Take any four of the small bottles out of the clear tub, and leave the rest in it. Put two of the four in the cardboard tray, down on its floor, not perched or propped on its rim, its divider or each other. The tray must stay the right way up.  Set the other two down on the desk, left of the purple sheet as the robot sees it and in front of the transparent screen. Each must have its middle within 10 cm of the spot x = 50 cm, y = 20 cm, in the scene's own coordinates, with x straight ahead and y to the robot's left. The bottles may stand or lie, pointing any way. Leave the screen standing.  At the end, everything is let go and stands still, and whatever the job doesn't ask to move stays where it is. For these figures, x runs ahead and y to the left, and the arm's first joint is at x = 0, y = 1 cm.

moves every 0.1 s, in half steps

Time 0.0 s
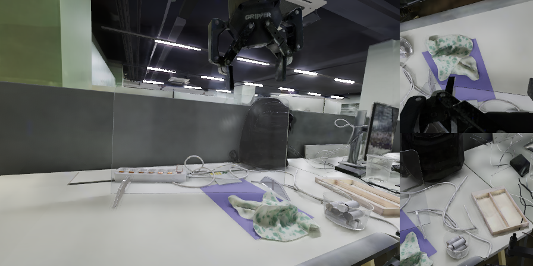C506 R521487325520595524403522491088e587410219

R513508515498506501460
R526514530500512503460
R550528558498524507460
R566538580499532508462
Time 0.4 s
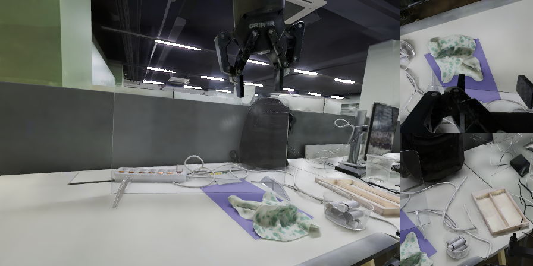C506 R525489328520595523402521497062e585410219

R589550603498542510472
R603560617496548511481
R614568623496554514491
R618574625495558515500
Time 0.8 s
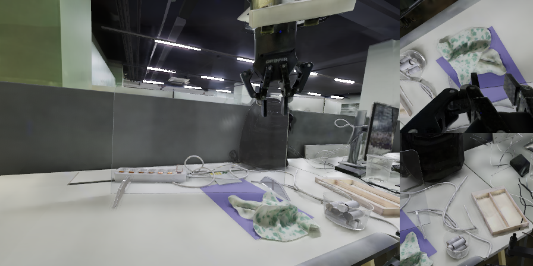C506 R541497344518597517403514521038e575404226

R624576620495560515500
R626578616493560514500
R631580606493560514500
R633580602493562517500
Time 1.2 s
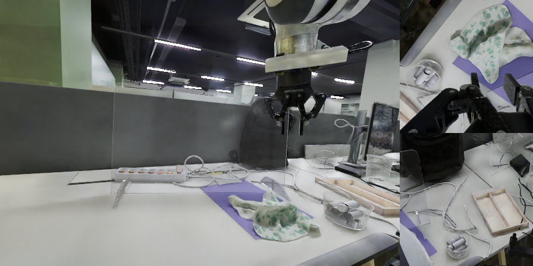C506 R562509359514598510413508549038e568396244

R638582587493562517500
R646586575493564517500
R652588551495564515500
R655590533495562515500
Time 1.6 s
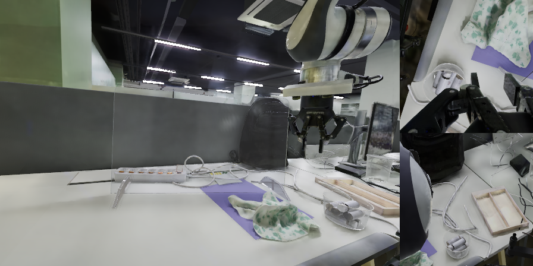C506 R584522367508600504433502574038e569392265

R652594520495556512500
R644594513495552512500
R622592513496542511500
R602588515497532508500
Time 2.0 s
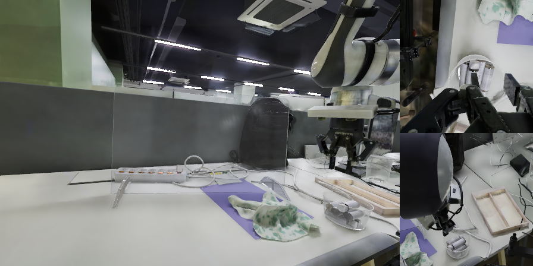C506 R605535367502600500454501589038e577393281

R577578516500522506500
R560568517500514503500
R546554516500508503500
R537544515
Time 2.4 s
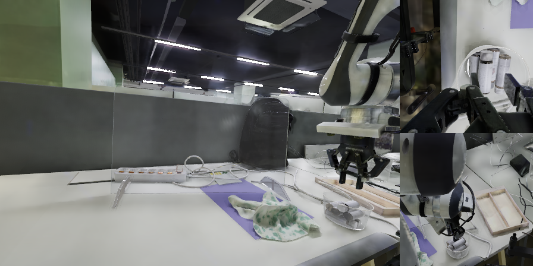C506 R613546367501600499461501592038e583396293

R526526515
R519512513
R512502511
R511498509
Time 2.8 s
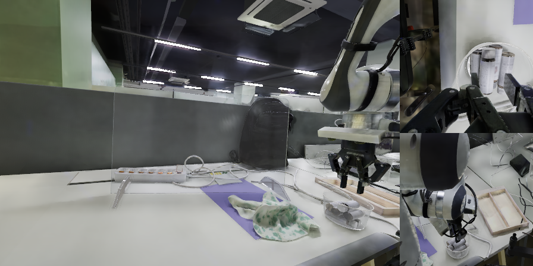C506 R615548368501600499462502592038e584397296

R509496508
R509496508
R510498505
R507500505
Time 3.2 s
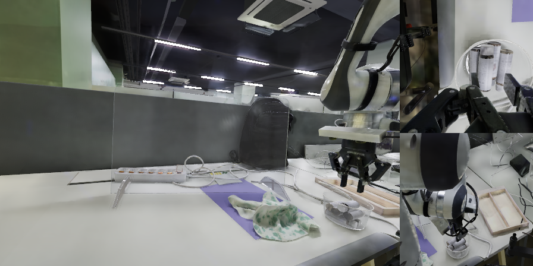C506 R616548369500600499461501592038e584397296

R504500502
hold
hold
hold
R501520502
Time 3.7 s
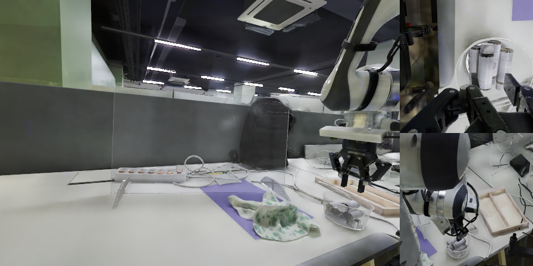C506 R616548369500600500461500592038e585398297

R504536505500498500500
R505552506
R505556506
R504548507
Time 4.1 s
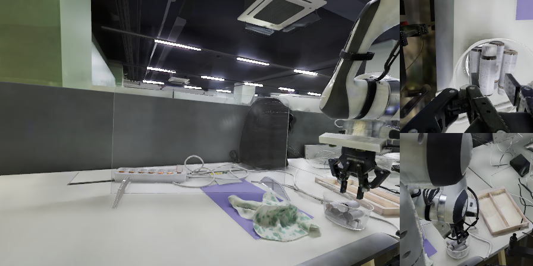C506 R617554369500600500461500592038e587400302

R504540507
R502530506
R502524506
R501516504
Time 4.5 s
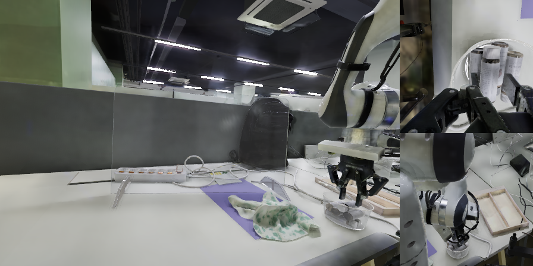C506 R617559370500600499461501592038e589403307

R500514503
R500514503
R498512501
R498514501
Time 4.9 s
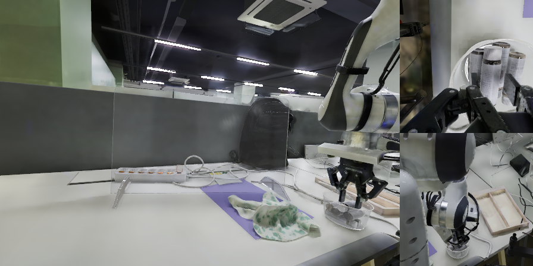C506 R618561370500600499461501592038e589404308

R498514501
R498510501
R497506503
hold
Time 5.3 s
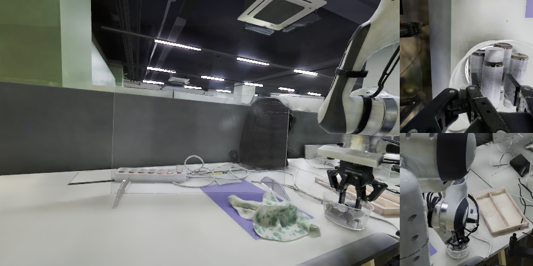C506 R618563370500600499461501592038e590405310

hold
hold
hold
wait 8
R502498499500500500462
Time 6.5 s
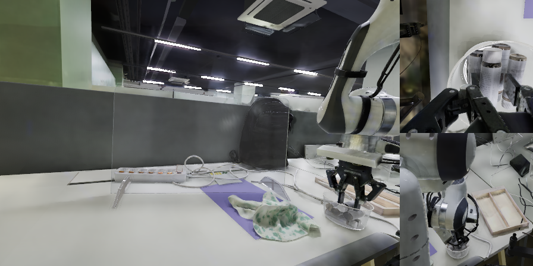C506 R617563370500600500460501592037e590405310

R502498499500500500462
R502498499500500500465
R502498499500500500475
R499498498500498500478
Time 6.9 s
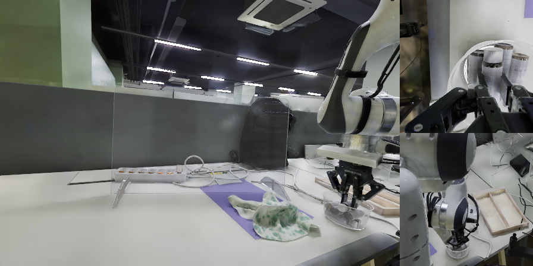C506 R617563370500600500460501592022e590405310

R499498498500498500478
R499498498500498500478
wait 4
R499482498
R499464498
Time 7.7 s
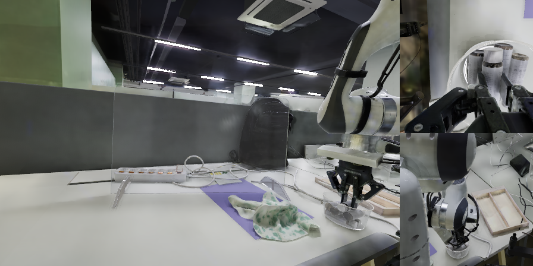C506 R617563370500600500460500592022e590404309

R500434497
R499408496
R513388510498488501490
R529376525497476500490
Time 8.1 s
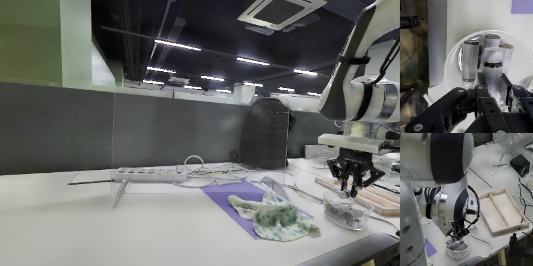C506 R619552373500600502457499590022e588401303

R562408560497454500490
R589446595496436501490
R610486619494424500490
R619516635492418499490
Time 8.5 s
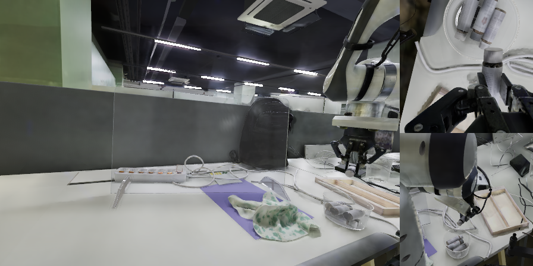C506 R630539386501600504431498572022e589400301

R621536646490414501490
R621544652490414501490
R622544656490414501490
R625542657493414501490
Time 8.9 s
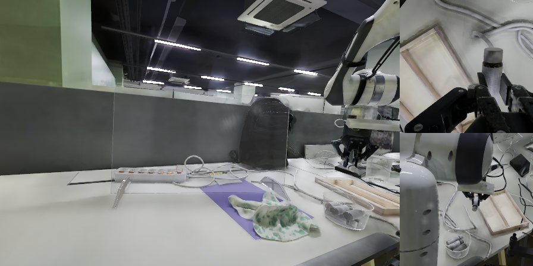C506 R647540406501600503406500535022e600412315

R618546649493418501490
R613554640493424501490
R590578613493442501490
R570598590493456501490
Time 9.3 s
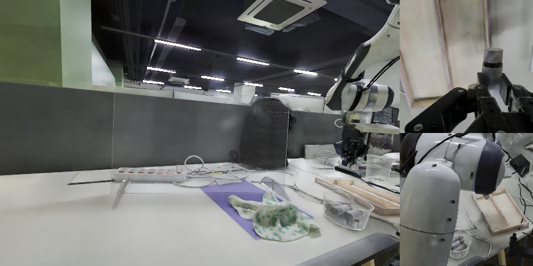C506 R662545424500600503400500500022e611428326

R545610561494472500490
R528608542494482500490
R518596527494490500490
R511580519496494498490
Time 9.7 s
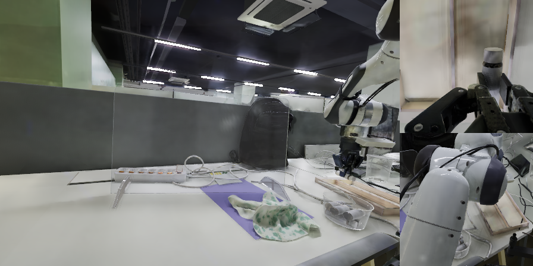C506 R666559429499600502400499490022e615441332

R509566516496496498490
R506556513
R505550512
R506548510
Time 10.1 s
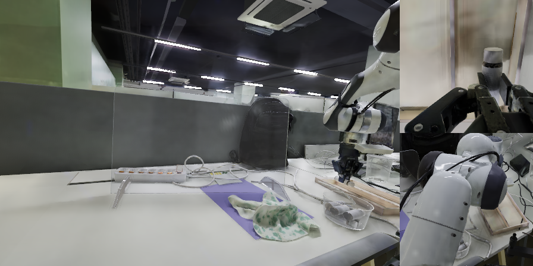C506 R666565429498600501401498490022e617447333

R505544509
R504542510498498494490
R504538510498498494490
R504536510498498494490
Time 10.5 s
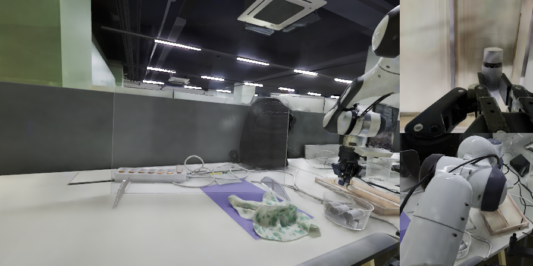C506 R666568429498600500401498490022e617449334

R504534510
R504532510
R504528510
R502524511
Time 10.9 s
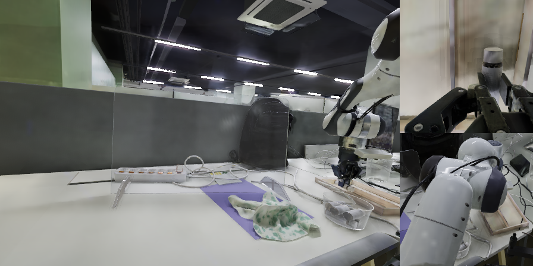C506 R666570429497600500401497490022e617450335

R502522511
R502520511
R502520509
R502516506
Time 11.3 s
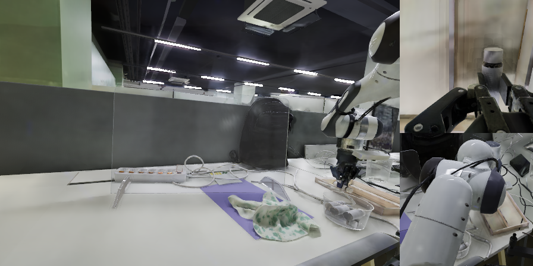C506 R666572430499600500401499488022e617452335

R505508503
R507502499
R506496498
R503494497
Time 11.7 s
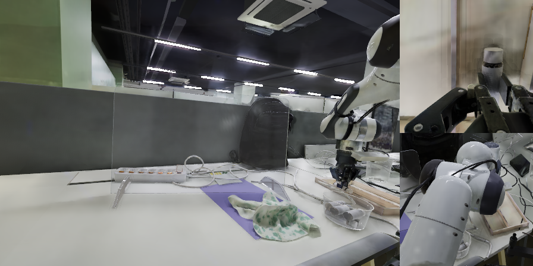C506 R667573431500600500401500489022e617454336

R500496497
R496498495
R496498495
R496498495
R498498494
R498498494
R498498494
R498498494500500500514
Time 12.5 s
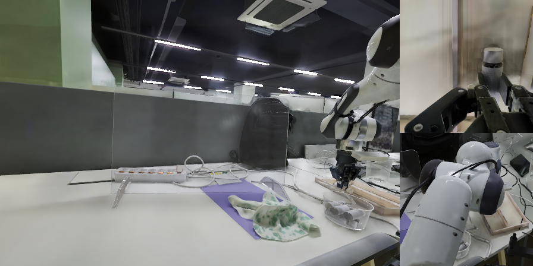C506 R667573431500600500401500489022e617454336

R496498495500500500510
R496498495501500502510
R497496497
R497496497
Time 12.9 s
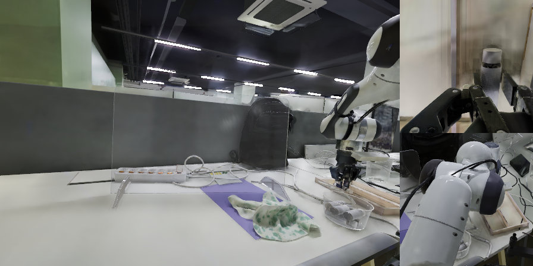C506 R667573431500600499401500489032e617454336

R499496498
hold
hold
hold
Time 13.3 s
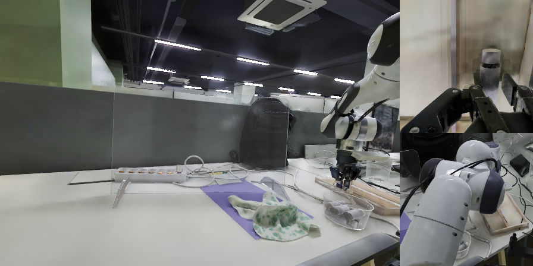C506 R667573430500600500401500489032e617453336

hold
hold
R497480503
R497460503
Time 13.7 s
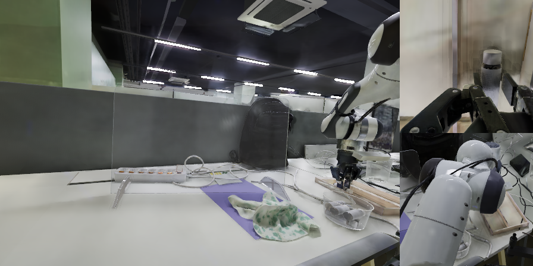C506 R667572430501600500401501489032e617452335

R497424503
R493396498
R478368477498510504492
R461352455495520507492
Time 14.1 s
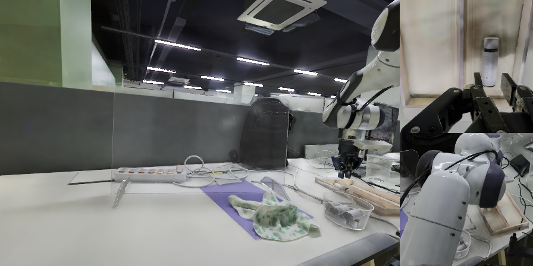C506 R668558432502600503400502491027e615443333

R430380410497544508494
R404416374495562510500
R387456344498576510500
R382482332498582507500
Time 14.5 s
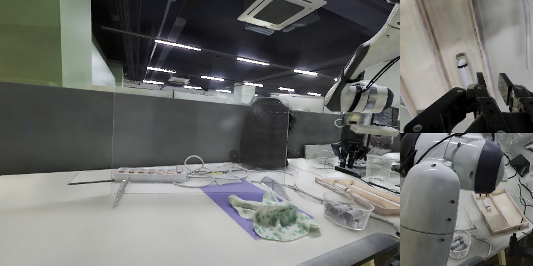C506 R657545418498600503402497522024e608424323

R384494328500586506500
R383492331501586504500
R383488337503588503500
R384482341503588503500
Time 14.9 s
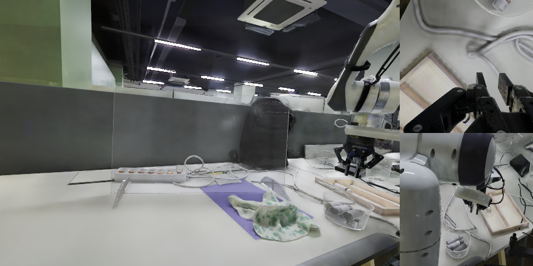C506 R640547395496600504422494562024e598408311

R389482353503584503500
R395482363503578503500
R416496390504564502500
R433510413504550502500
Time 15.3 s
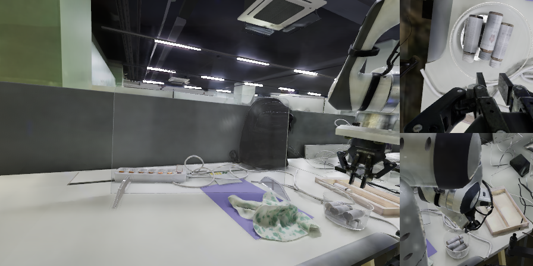C506 R625548374496600506450493587024e589400300

R454524444503534500500
R470532468503522500500
R482532492503512500500
R490532506503506500500
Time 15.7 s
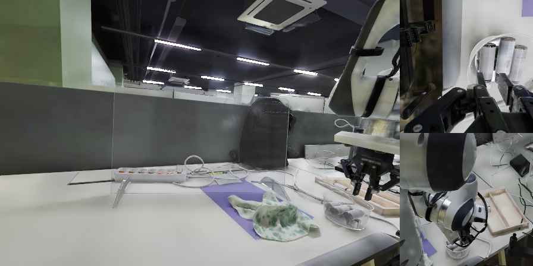C506 R620552364497600507461492592024e587398297

R494522518
R497516524
R498510528
R499508530
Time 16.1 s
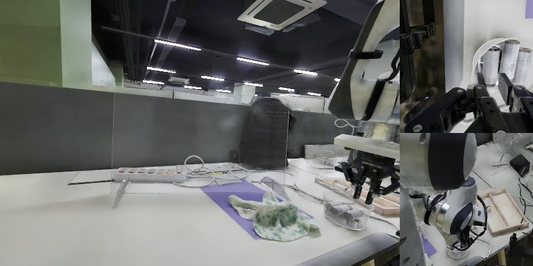C506 R620554363497600507463492592024e587399298

R499506530
R499506530
R501506528
R501506523
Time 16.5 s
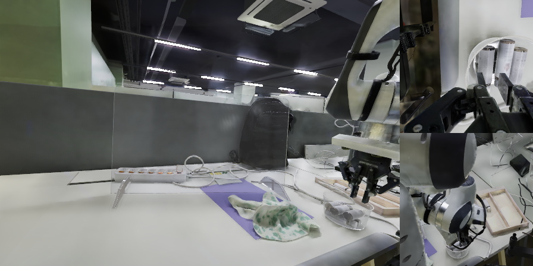C506 R619554366497600508462491592024e588399300

R502504514
R502504506
hold
hold
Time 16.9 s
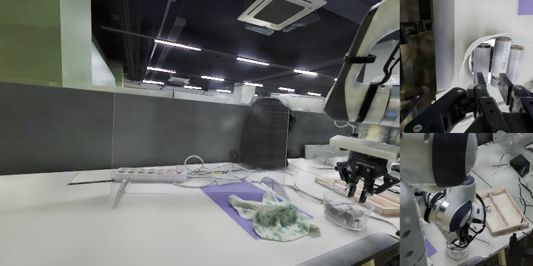C506 R620555367496600508462491592024e588400301

R500496497
R500496497
R500496497
R500496497
R500496497
R500496497
R500496497
R502508496500504500500
R502520496500508500500
R502522496500508500500
R502530496
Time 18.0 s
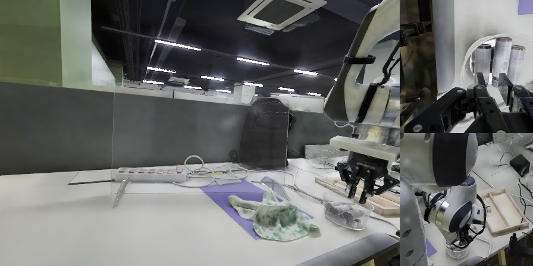C506 R620556367496600508464491593024e589400302

R502534499
R502536499
R501534502
R500534503
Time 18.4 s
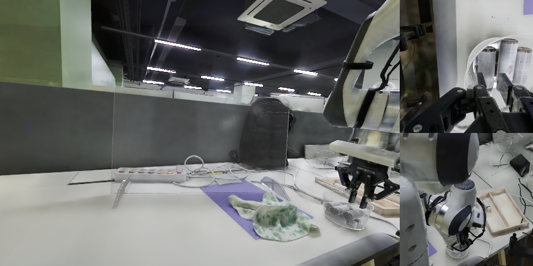C506 R619559366496600508465491593024e590402305

R501532504
R502528506
R504524507
R504520507
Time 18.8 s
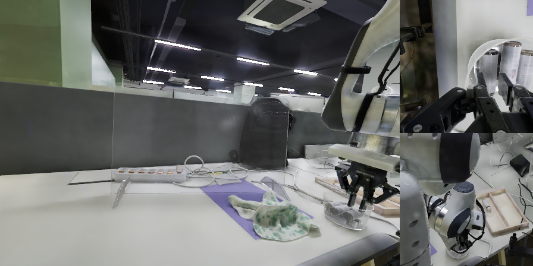C506 R619562366496600508465492593024e591403307

R505516506
R505514506
R504512505
R502512506
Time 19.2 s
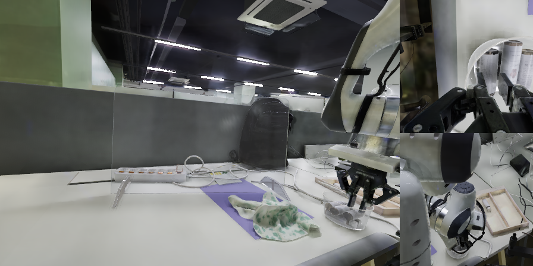C506 R619562366497600508465491593024e591404307

R502512506
R501508504
R500504503
R501500502
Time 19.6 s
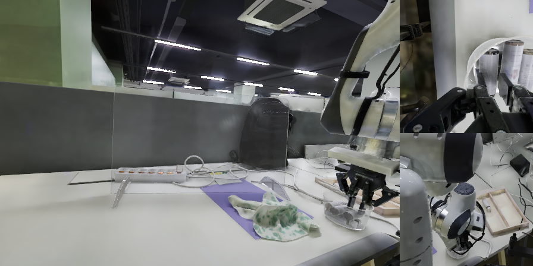C506 R620564367497600508465491593024e592405309

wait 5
R499504498
R499510498
R499512498
R499516498
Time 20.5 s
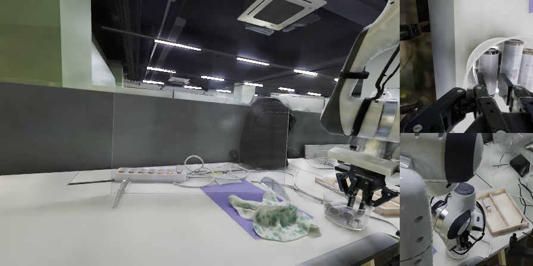C506 R620564367497600508465491593024e593405309

R500518497
R500516500
R500512500
R501508502
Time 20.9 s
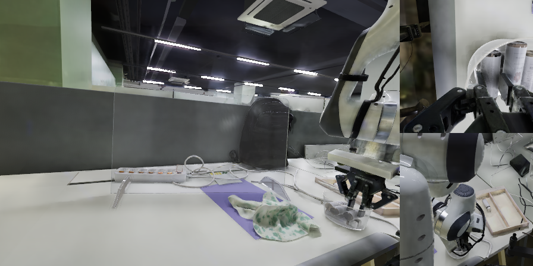C506 R620566367497600508465491593024e593406310

R501506502
R501504502
R501504502
R501504502
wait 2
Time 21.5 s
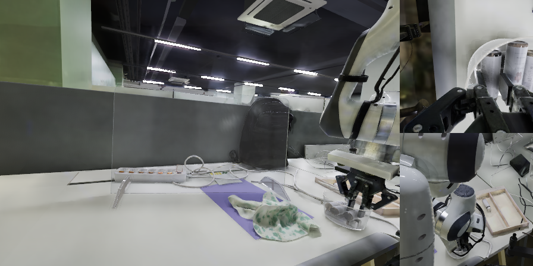C506 R620566367497600508465491593024e594406310

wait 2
R500504500
R500504500
R500504500500500500476
R500504500500500500476
R499504498499500498478
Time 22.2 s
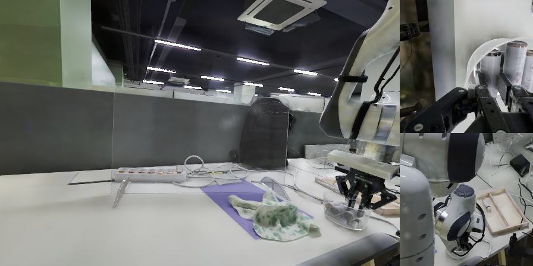C506 R620566367497600509465491593021e594406310

R499504498499500498479
R499504498499500498479
R499504498
R499504498
R499504498
R499504498
R499504498
R499504498
hold
R499504498
R499504498
R499504498
R499504498
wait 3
R499504498
hold
hold
R499486498
R499468498
R499436498
R499402498
R503364500498498501490
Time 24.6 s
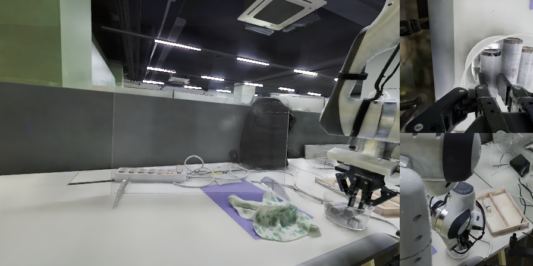C506 R621563368498600508464492593021e591404308

R504336499500494503490
R534352518498468501490
R563382533496446498490
R590426549495426497490
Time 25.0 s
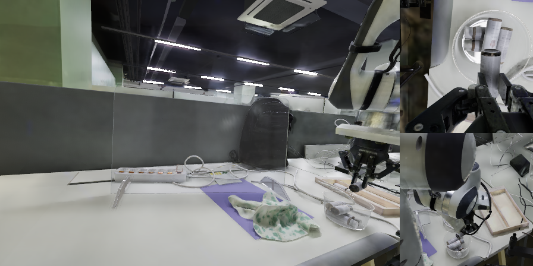C506 R627545374498600509448491585021e588399298

R609464559492418497490
R620490566490412495490
R624506573490410495490
R626510579489408496490
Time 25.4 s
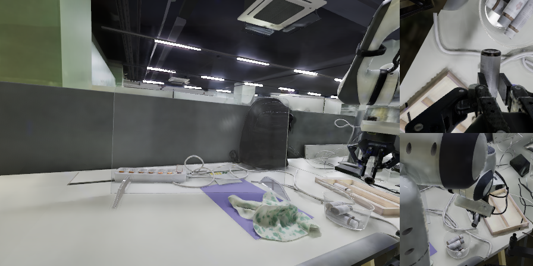C506 R643542384498600507416495554021e594403304

R626508582489408496490
R622506583490410495490
R616504582492414497490
R597526570492428497490
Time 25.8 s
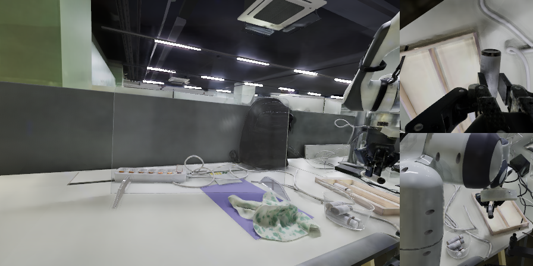C506 R661546396500600503401499513021e604413314

R581548557493440498490
R557566538493458498490
R538572525493472501490
R524562516494484500490
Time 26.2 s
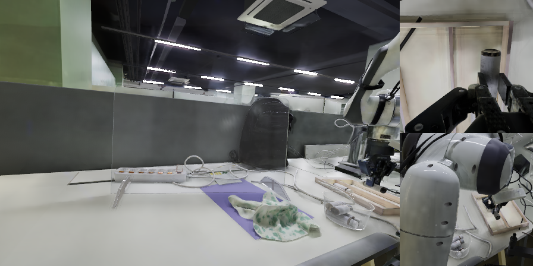C506 R668558401499600501400499492021e612423321

R519548513497492500490
R516530510
R515520508
R515510508
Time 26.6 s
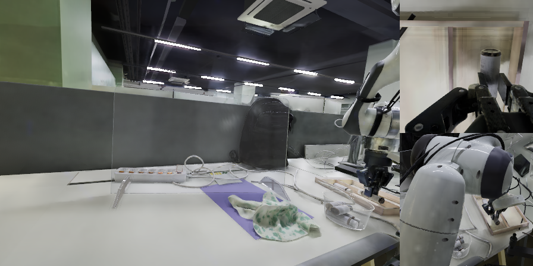C506 R668567401498600500401498490021e615430325

R514506507
R514502507
R514498507
R514494507
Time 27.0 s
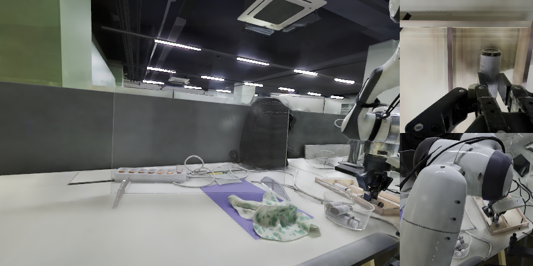C506 R668571402498600500401498490021e616432326

R511492506
R511490506
R511490506
R511490506
R511490506
R511490506
R511490506
